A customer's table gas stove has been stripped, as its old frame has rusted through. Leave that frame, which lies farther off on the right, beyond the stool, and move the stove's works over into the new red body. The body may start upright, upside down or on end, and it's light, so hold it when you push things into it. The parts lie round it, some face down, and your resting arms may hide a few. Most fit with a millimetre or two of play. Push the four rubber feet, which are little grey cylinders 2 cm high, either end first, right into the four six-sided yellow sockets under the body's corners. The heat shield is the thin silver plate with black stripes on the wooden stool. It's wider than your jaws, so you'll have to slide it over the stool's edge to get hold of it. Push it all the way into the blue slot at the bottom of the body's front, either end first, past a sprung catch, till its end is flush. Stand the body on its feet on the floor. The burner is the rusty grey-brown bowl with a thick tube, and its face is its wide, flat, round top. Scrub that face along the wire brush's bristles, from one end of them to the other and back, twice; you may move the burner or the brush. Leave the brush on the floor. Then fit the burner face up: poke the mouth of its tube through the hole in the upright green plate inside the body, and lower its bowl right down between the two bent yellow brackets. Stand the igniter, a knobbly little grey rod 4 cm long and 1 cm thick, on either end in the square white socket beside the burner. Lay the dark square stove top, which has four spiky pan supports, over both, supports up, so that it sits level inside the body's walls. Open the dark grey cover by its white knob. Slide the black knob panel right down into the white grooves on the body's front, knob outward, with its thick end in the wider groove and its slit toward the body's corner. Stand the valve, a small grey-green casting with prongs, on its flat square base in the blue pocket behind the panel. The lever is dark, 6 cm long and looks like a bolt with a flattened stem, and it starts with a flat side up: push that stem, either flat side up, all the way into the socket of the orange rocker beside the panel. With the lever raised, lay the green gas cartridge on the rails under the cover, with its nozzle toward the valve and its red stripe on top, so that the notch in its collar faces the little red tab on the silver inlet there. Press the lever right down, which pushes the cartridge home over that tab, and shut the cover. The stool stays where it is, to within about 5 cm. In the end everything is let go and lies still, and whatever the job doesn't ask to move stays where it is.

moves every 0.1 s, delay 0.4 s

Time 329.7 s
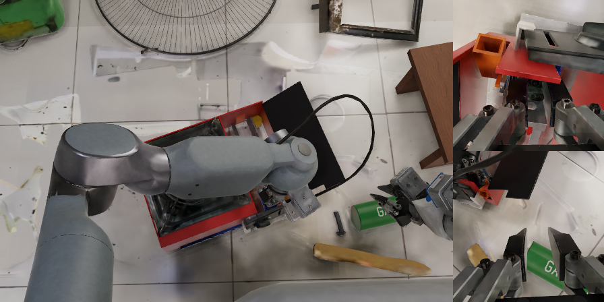C573 R578743305465585540572497569022e658616235 L530784308500600499416500446014e453665292

L501500499500500501514
L501500499500500501509
L501500499500500500507
hold
hold
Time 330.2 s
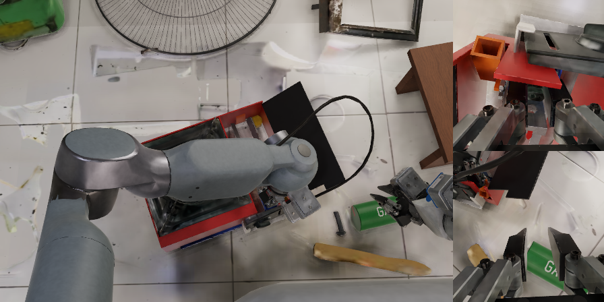C573 R578743305465585540572497569022e658616235 L530785308500600499416500446014e452666291

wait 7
R500504499501494498500 L501489499
R499507498502489496500 L501478500
R500510498502486495500 L500467501
R500510498502485495500 L499462502
R501507500502490496500 L500473501
R501507500502491497500 L500473502e492492503
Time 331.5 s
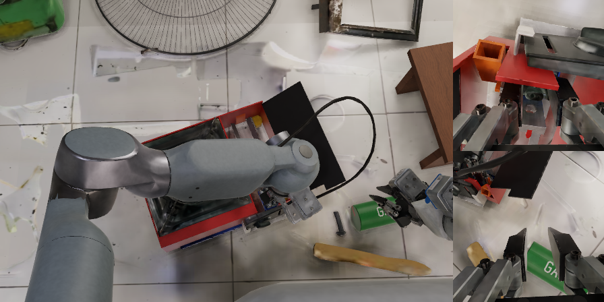C573 R578744304464585539568495573022e658617236 L530783307500600499416500446022e452665291

R499508499502488496500 L497468500e491489504
R500508500502489496500 L499466503
R500508500502487496500 L489471502500493498500
R500511498502484495500 L477474501500487496500
R500512499503482494500 L468482501500484495500
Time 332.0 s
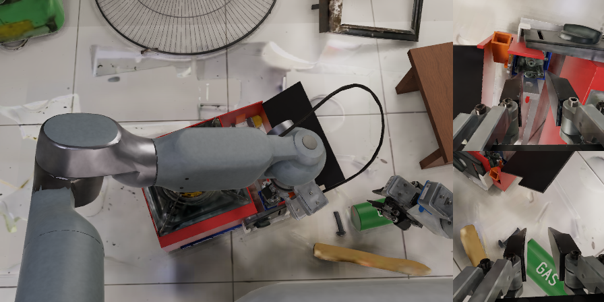C573 R577748303462586534550488586022e657618238 L530768307500600499416499446022e447660294

R499511498503482494500 L471488500501483493500
R499511498503483494500 L469493498500482493500
R499511499503483494500 L468494497500482494500
R499512498503482494500e497510508 L469493499500482494500
R499511499503482494500e497510508 L470494498500482493500
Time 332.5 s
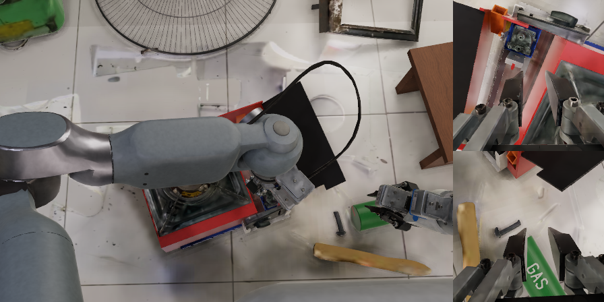C573 R576752301462588526522481596022e656621243 L521756308506600501428505431022e432655291

R498512498502483495500 L468494500500481493500e463506457
R498512498502482495500 L468494498500481494500e466505454
R500511498503482494500 L469494499500482493500
R499511498503482494500 L469493498500482493500
R498511498503482494500 L467494500500481494500
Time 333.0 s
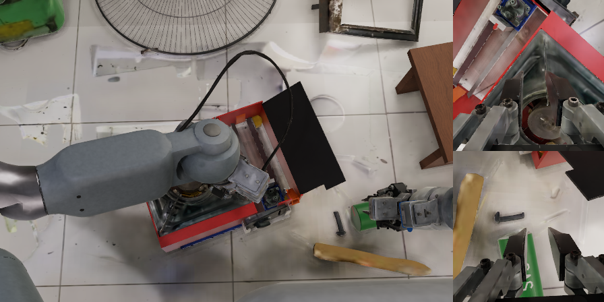C573 R575758300464591519488475596022e655624248 L505753309517598506455513412022e411655275

R499511499503482494500 L468494499500482494500
R499511498503482494500 L467494500500482494500
R499512498503483494500 L467495500500482494500
R499512497502482494500e494510510 L480497499500489496500e490495474
R499511497502482494500e494510509 L493499498500497499500e497500489
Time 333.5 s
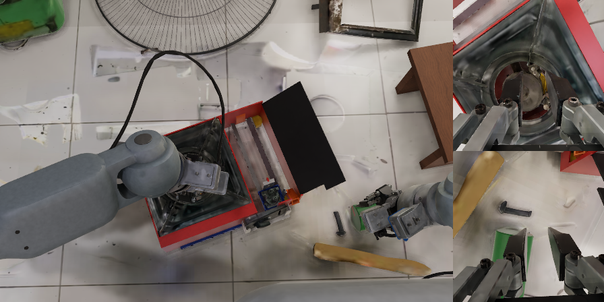C573 R574764298468594513455474585022e652628255 L490750309526596514488517402022e396654254

R498511498503483495500 L501499498
R497512497503482495500
R499512496502482494500
R499511498502482494500
R499511498503482494500
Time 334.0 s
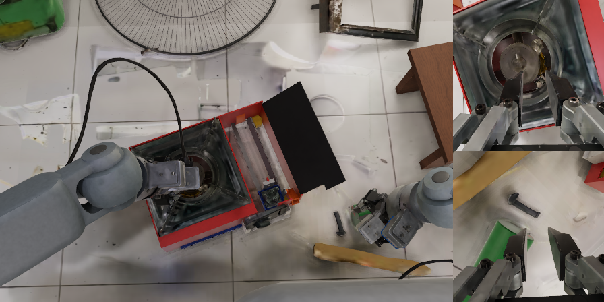C573 R574769297475597508428476565022e649632261 L480749309529594520509518402022e390651241

R500512498503482494500
R499511497502482494500
R500511498503482494500
R499511498503482494500e490510510
R500512497502482493500e490511509
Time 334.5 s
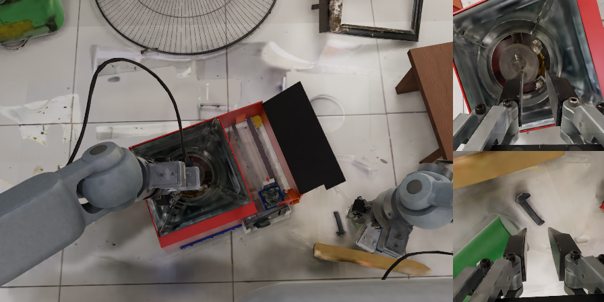C573 R573775295483598506409482537022e644635268 L480749309529594519508518402022e390651241

R498511497502484494500
R498509497502486496500
R500508496501488496500
R501508497501489496500
R500508499502489496500
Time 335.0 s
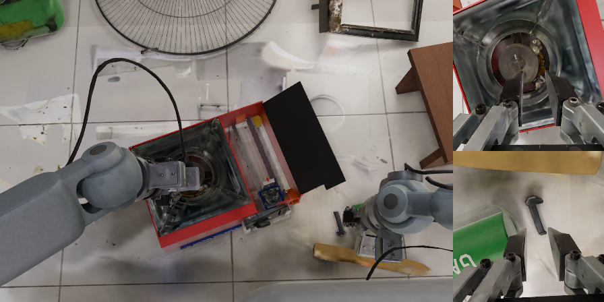C573 R572780294492599507400491505022e639639274 L480749308529594519508517402022e390651241

R501508499502488496500
R500505499501492497500
R501502500
R502500502
R502500502
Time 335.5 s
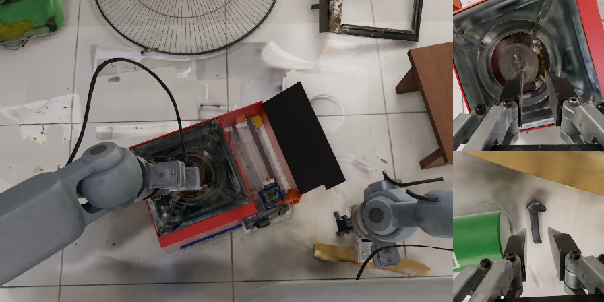C573 R571784292496600509401498483022e634642278 L480749308529594519508518402022e390651241

R501500502
R501500502
R502500502
R502500502
R501500502
R501500502
R501500502
R501500502
R501500502
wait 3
R501509501
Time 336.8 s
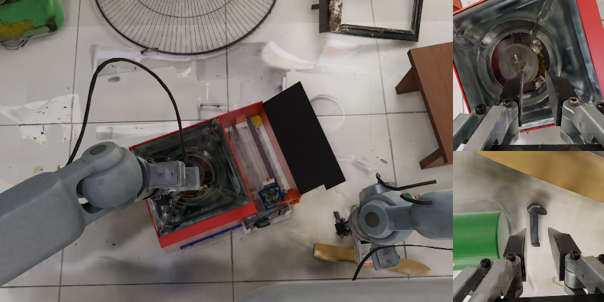C573 R571785292498600509402500479022e633643280 L480749309529594519508518402022e390651241

R501516502
R501518501
R501514500
R500512500
R500510499500501501500
R500509499
R500508499
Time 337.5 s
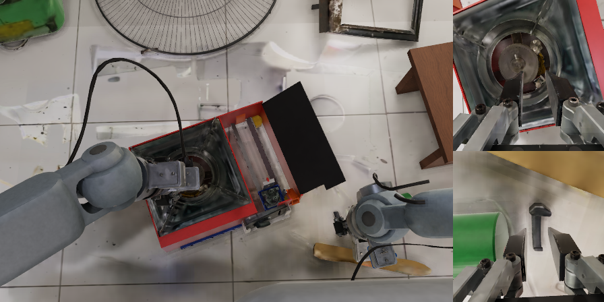C573 R571790294498600510402500478022e631645281 L480749309529594519508518402022e390651241

R499508500
R499507500
R499504500500501500478
R499502500500501500478
R498501499500500500486
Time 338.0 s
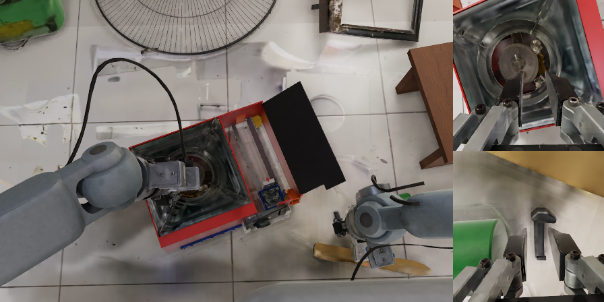C573 R572794294498600510402500479022e629647281 L480749309529594519508518402022e390651241

R499501499500500500492
R499501499500500500492
R499501498500500501492
R499501498
R499501498
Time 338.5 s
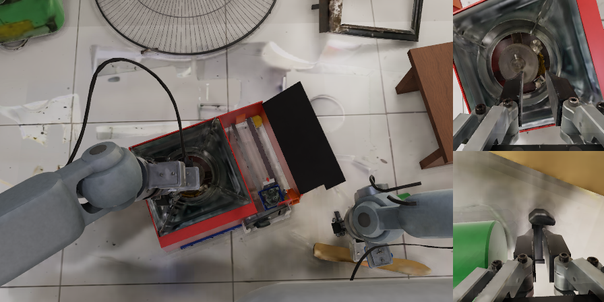C573 R572795294498599510402500479009e628648281 L480749309529594519508518402022e390651241

R500501498
R500501498
R500501498
R500501498
R500501498
R500501498
R499483498
R499465498
R484465495498498500492
R470475490497496500492
R467484490497496501492
R468488491497496500492
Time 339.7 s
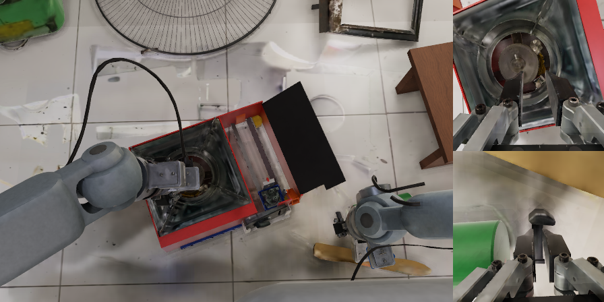C573 R572792294498600510402500479009e629647281 L480749309529594519508518402022e390651241

R469490491497495499492e487510507
R468491491497495500492e487511506
R477495491497497501492
R483497499
R487498506499499500492
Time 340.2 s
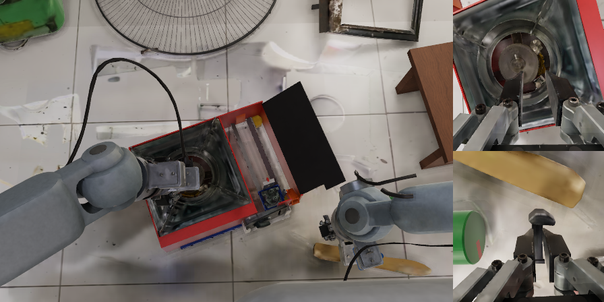C573 R561782289500600505404501474009e627645284 L480749309529594519508518402022e390651241

R489499510
R491499510500499500492
R493499508
R494499507
R494499507500499499492
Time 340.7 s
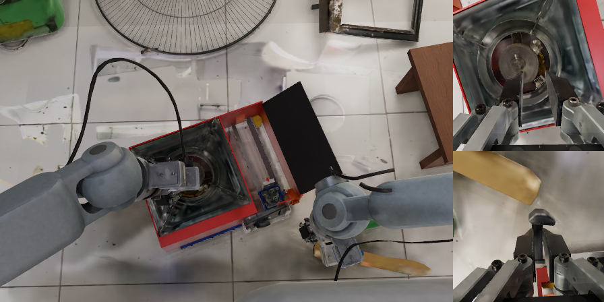C573 R551780288499600501405499469009e622648287 L480749309529594519508518402022e390651241

R494499507
R493498508
R497499505
R499499503
R500499502
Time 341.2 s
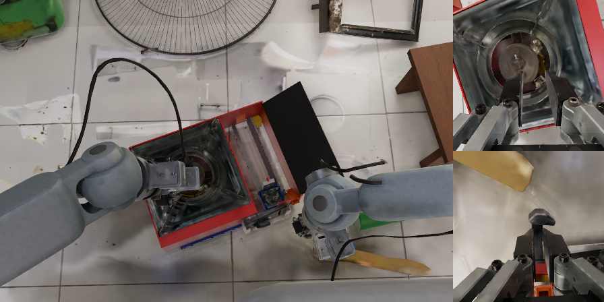C573 R548780291500600500405500468009e619649289 L480749309529594519508518402022e390651241

R499499502
R499499502
R499499502
R499499502
R499499502
R500499501
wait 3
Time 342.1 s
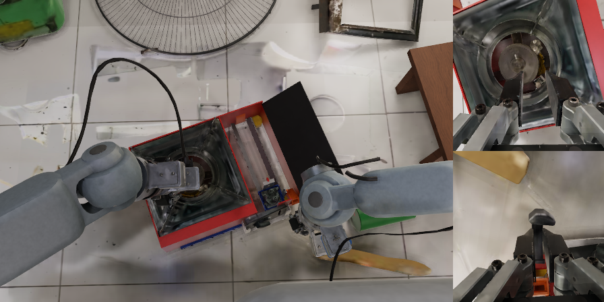C573 R547780292500600500405500468009e617649290 L480749309529594519508518402022e390651241

R500494501494500498492
R500488502487500496492
R498484511486500494492
R500484512486500493492
R500484510486500494492
R501485511486501494492
R500493512492501496492
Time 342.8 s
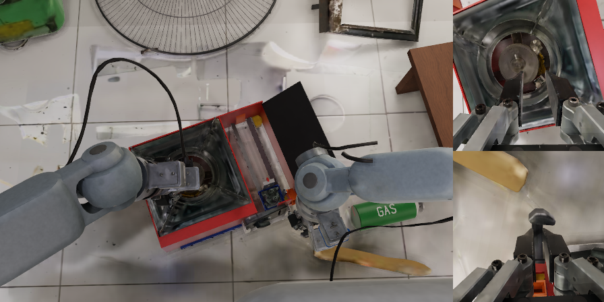C573 R547776291504599487405500467009e614647293 L480749309529594519508518402022e390651241

R499502514498500498492e481492512
R500504508498500498492e482492511
R500504508
R501503506
R501502501
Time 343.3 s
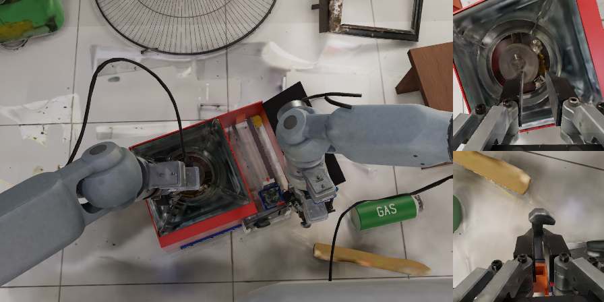C573 R546770294512593466405501468009e604644300 L480749309529594519508518402022e390651241

R501501498
R501501498
hold
hold
hold
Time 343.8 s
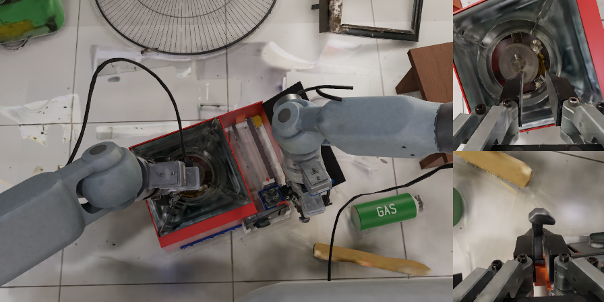C573 R546771297514593465405502467009e600642303 L480749309529594519508518402022e390651241

R500502501
R499503502499500500492
R499504503
R498504503e490496505
R498504503e489494506
R500503506
R501503508500500499492
R500500500
R500500500500500500492
